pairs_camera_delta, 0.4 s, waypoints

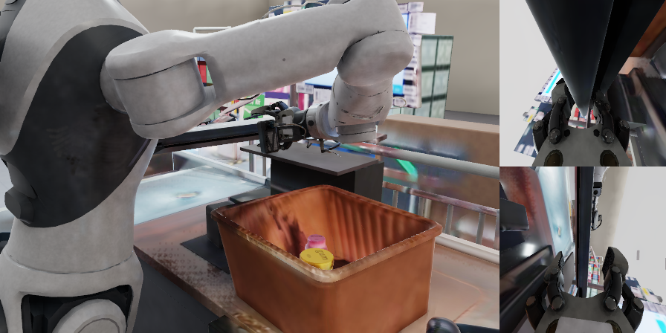R 18 -91 1016, -82 5 57, -15 -98 -13, 75. L -119 -96 1112, 72 3 -69, 10 98 15, 25. Camera 483, -1 -96 -27

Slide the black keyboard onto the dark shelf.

R: position x=-54 y=+5 z=+35 rotation rx=+0.0 ry=-0.7 rz=+0.6 grip=+1 | L: rotation rx=-0.1 ry=+0.0 rz=-0.1 grip=-25
